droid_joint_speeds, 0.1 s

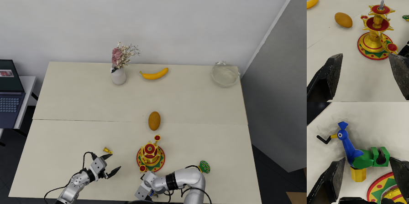R joints -85 -29 93 -25 -3 48 68, 195 -12 20, 0 -1 -100, 56 83 0, 58. L joints 16 88 13 -27 -71 11 -28, 263 150 156, 58 -69 -42, -77 -64 0, 61. Camera 72 -42 1107, 46 3 -89, 3 -100 -2

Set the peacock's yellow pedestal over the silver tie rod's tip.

[-0.01, 0.01, 0.00, 0.00, 0.01, 0.00, 0.00, 0.28, 0.00, 0.00, 0.00, 0.00, 0.00, 0.00, 0.00, 0.24]
